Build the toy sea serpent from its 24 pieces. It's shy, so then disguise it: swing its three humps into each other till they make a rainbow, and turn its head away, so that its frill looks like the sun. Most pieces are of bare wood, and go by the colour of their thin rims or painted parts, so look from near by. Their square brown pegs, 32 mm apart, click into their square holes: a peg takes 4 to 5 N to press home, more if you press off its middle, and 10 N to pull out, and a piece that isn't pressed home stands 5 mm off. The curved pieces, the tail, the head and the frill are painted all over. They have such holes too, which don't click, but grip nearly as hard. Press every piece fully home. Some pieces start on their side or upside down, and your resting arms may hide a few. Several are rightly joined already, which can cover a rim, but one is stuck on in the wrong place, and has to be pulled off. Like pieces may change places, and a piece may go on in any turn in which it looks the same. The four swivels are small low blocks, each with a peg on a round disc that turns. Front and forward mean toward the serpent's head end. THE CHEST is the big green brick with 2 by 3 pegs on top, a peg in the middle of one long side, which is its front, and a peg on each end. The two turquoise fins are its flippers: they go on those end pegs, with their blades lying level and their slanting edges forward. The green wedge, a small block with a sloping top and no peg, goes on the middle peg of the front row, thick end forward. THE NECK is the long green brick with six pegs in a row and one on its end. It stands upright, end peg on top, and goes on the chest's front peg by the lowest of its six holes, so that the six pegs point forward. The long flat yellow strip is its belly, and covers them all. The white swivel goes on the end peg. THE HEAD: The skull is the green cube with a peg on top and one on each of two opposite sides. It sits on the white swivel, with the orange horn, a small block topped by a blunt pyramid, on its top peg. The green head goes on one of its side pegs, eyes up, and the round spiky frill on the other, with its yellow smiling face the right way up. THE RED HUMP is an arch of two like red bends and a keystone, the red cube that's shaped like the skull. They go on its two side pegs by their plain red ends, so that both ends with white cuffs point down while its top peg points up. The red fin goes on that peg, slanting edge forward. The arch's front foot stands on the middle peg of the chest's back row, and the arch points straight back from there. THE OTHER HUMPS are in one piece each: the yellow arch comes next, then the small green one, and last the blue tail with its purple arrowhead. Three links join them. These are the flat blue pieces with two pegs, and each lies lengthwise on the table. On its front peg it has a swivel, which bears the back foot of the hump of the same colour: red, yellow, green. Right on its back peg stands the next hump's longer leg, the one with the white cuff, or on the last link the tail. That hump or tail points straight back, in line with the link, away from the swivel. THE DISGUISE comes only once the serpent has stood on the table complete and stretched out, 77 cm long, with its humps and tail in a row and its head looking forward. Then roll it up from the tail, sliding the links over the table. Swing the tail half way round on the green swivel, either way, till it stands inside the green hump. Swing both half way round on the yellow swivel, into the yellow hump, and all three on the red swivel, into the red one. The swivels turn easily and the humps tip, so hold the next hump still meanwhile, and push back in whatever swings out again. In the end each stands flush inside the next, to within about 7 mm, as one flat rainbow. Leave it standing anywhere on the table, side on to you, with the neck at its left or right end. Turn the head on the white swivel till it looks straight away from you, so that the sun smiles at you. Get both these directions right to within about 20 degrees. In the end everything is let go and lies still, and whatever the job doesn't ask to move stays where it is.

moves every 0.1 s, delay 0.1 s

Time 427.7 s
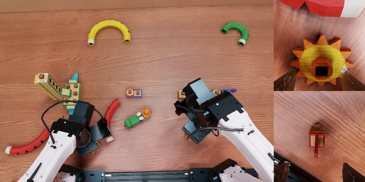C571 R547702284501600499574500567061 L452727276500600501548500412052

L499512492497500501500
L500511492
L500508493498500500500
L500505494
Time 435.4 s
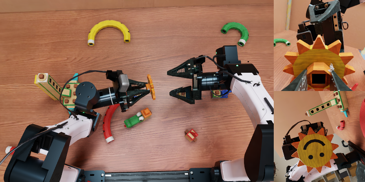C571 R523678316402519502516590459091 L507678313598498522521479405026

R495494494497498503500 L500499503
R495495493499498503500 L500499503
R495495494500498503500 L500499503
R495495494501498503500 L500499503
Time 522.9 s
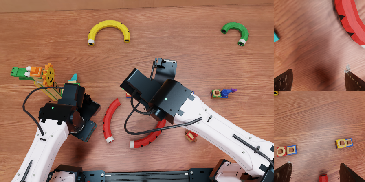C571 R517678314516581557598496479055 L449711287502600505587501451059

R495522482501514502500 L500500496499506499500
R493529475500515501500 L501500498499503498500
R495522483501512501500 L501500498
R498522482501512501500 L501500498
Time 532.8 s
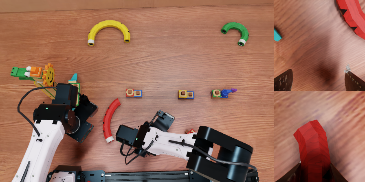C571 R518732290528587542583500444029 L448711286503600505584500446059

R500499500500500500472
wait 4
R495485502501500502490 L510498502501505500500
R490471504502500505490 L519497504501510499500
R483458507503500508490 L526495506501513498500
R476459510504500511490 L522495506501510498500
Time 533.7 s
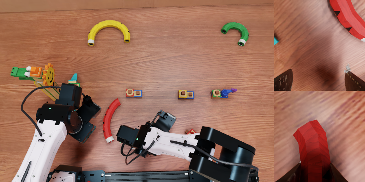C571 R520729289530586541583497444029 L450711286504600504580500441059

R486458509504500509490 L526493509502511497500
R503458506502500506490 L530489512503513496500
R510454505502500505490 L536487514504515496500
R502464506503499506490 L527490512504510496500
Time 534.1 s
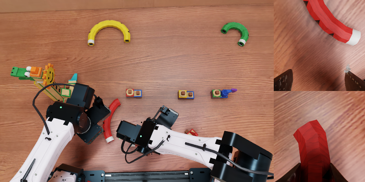C571 R520718290527587542583501444029 L458710286505600503571499430059

R507474504502499504490 L525492510503509496500
R516481502501499502490 L525493510503509496500
R527481500500499500490 L530493511503511496500
R534484497 L531493510503512496500
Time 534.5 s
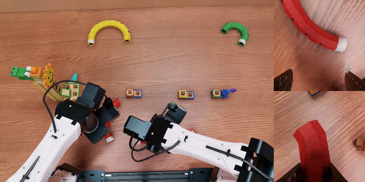C571 R526710291525587543582504444029 L465710286507600503561498421059

R538485497499499498490 L534493509503514496500
R539483499 L537493509502515495500
R539482501 L539493509502517495500
R539485501501497499490 L540493509502517495500
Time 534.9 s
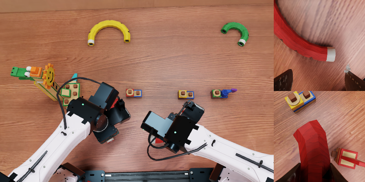C571 R538705291527587541582502442029 L472709287509600502551497414059

R540488501501496499490 L540493507503518495500
R541489500500496498490 L540493507503518494500
R542491500499496497490 L540493507502518494500
R541493500499495497490 L541493507502518495500
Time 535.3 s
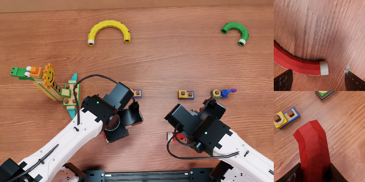C571 R553701292527586543580505441029 L482709287512599500535496406059

R541495498498494497490 L541494506502519495500
R525498497497493498490 L531494505502514495500
R522498499497492499490 L531494505502514495500
R526499500497492500490 L535494505502515495500
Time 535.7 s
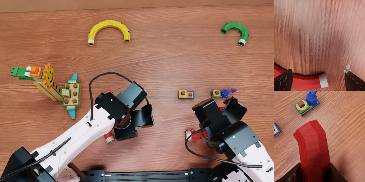C571 R568699291530585542580502440029 L491709287514599498519496402059

R534498500498493500490 L541494505502518495500
R519498500498491500490 L532495504501513495500
R517500500497489500490 L532495504501514495500
R523501502497490501490 L535495504501515495500
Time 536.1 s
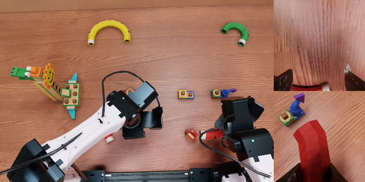C571 R579698291532585541579500439029 L498708287515599496505495400059

R532500502498491501490 L541495503501518494500
R516501503498489501490 L532496502501514495500
R514504504498487502490 L531496502501514495500
R520507506499489503490 L535495502502516495500
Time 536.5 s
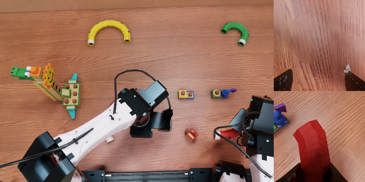C571 R590698291533585540578499437029 L505708288516599494493495400059

R530509506499491503490 L540495502501518495500
R515508506498489503490 L532496501501514495500
R513510507499488503490 L530497500500514496500
R519510509502490503490 L533497499500516496500
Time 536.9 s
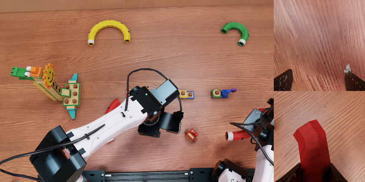C571 R601701291532587538580497439029 L513708288518598493478497402059

R529514508502492503490 L539497499500518496500
R515512506501492503490 L530498498500514496500
R513514507502491503490 L529498498500515496500
R518516509503492503490 L532497498500516496500
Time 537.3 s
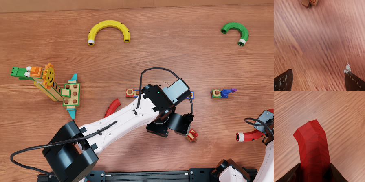C571 R611705291532587537580496440029 L521708288519598491466498406059

R526522508502494503490 L539498498500519496500
R513516507502494504490 L545499497500522495500
R502505508503494503490 L549499497500525495500
R496498509505494502490 L552499496500527495500
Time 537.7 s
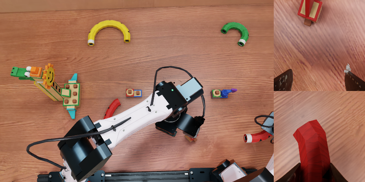C571 R619711291530588537581496441029 L532707289518598488448499415059

R496497509505495502490 L552500495500528494500
R496497509505496502490 L538501495500521495500
R496497508504497502490 L523512493499515497500
R496497508504497502490 L512519492498509499500
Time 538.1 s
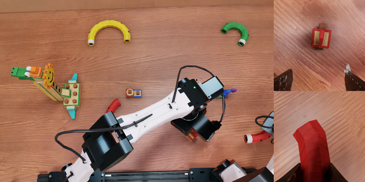C571 R619711291530588538582497443029 L543708289518597484431501427059

R496497508504497502490 L509524491497507500500
R497497508504498502490 L508526490497506501500
R497497508504498502490 L505527488496505502500
R496497508504498502490 L504525489496504502500
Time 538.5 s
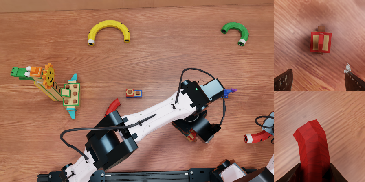C571 R619711291530588538582497443029 L543712288516597483428500430059

R496497508504498502490 L504521490496503501500
R497497508504498502490 L506513492497503500500
R497497508504498502490 L507507493498503499500
R496497508504498502490 L508503493499503498500
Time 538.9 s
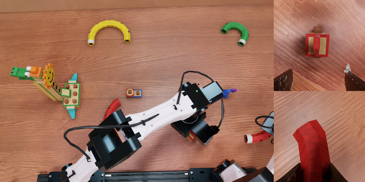C571 R619711291530588538582497443029 L543715287515597482428499431059

R497497508504498502490 L509500494499503497500
R497497508504498502490 L508500494499502497500
R496497508504498502490 L508500494499502497500
R497497508504498502490 L508501494499502498500
R497497508504498502490 L507501494499502498500
R496497508504498502490 L507501494499502498500
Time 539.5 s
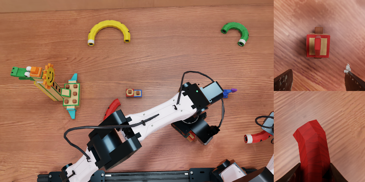C571 R619711291530588538582497443029 L543715287516597482428499431059

R496497508504498502490 L507501494499502498500
R497497508504498502490 L507501494499502498500
R497497508504498502490 L507501494499502498500
R497497508504498502490 L506501494
R496497508504498502490 L504501496
R497497508504498502490 L502501498
R497497507504498502490
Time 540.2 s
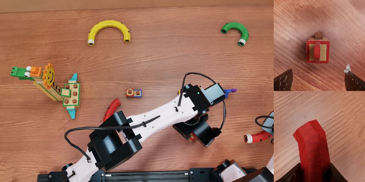C571 R619711291530588538582497443029 L545715286517597481427500432059

R497497507504498501490
R497497507503498501490
R497498506503498501490
R497498506503498502490
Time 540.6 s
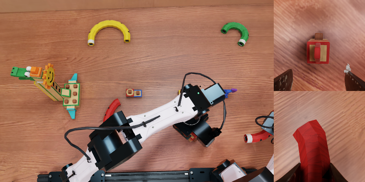C571 R619710292529587539582498443029 L545714286517597481427500432059

R497498505503498502490
R497498506503498501490
R497498506503498501490
R497498505503498501490
R497498505503498501490
R497498505503498501490
R497498505503498501490
R497498505502498501490
R498499504
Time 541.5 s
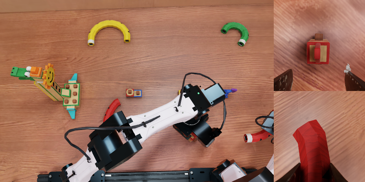C571 R618710292529587540583498444029 L545714286517597481427500432059

R498499503
R499499503
R499499503
R499499503
R499499503
R499499503
R499499502
hold
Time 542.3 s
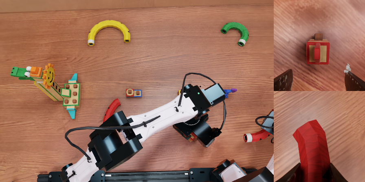C571 R618710292528587541583499444029 L545715286517597481427500432059

hold
L501515498499500501500
L501528496498500503500
L497528494497500504500
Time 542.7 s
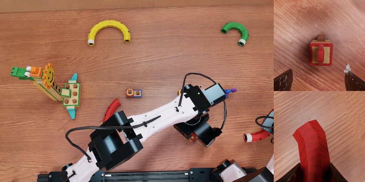C571 R618710292528587541583499444029 L547717286519597482426501432059

L495528492497500505500
L499523493
L501522493
L499523492
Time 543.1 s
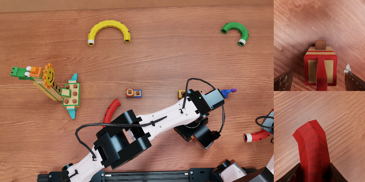C571 R618710292528587541583500444029 L547725284516597480425499434059

L497519493499498503500
L497516495499497502500
L497513496499497502500
L496510497499497502500
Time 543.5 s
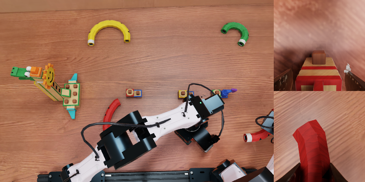C571 R618710292528587541583500444029 L548730283516597480425499434059

L496508497499498502500
L497505498
L499500499500498500500
L500495500
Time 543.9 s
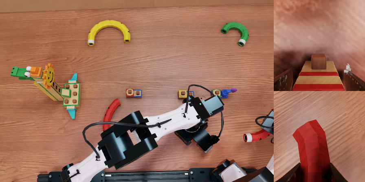C571 R618710293528587541583500444029 L549732283516597480425499434059

L499495500
L499495499
L499495499
L499495499
L499495500
L499495500
L499495500
L499495500
L499495500
L499495500
L500495500
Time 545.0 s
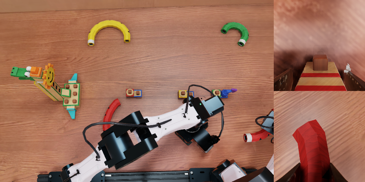C571 R618710293528587541583500444029 L549732283517597480425500434059

L500495501
L500495501
L501495501
L501494501501500498500
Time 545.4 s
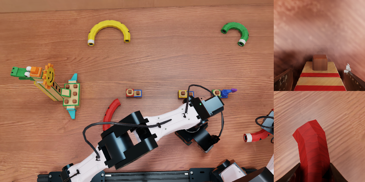C571 R618710293528587541583500444029 L549732282517597480426499433059

L501493501
L500493501501499498500
L500492501
L500492501
L500492501
L499494500
L499496500501500499500
L499496500
L499496500
L499495500
L499496500
L499496500
L499496500
L499496500
L499496500
L499496500
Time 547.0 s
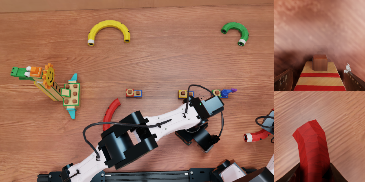C571 R618710293528587541583499444029 L549732282517597480426499432059

L499496500
L500496500
L500496501
L500496501
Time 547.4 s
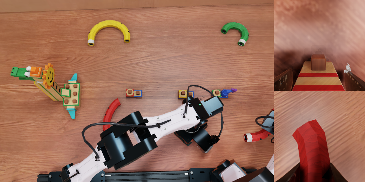C571 R618710293528587541583499444029 L548732282517597480426499432059

L501496501501500499460
L501496501501500499460
L501497501500500500462
L501498502501500500470
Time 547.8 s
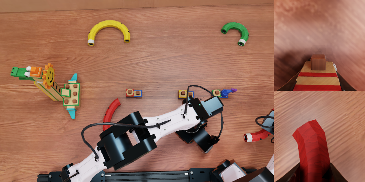C571 R618710293528587541583499444029 L548731282517597480426499432031

L501497502501500499470
L501497502501500499470
L501497502
L501497502
L501497502
L501497502
L501497502
L501497502
L501497502
L501497502
L501497502
L501497502
L501498502
L501498501
hold
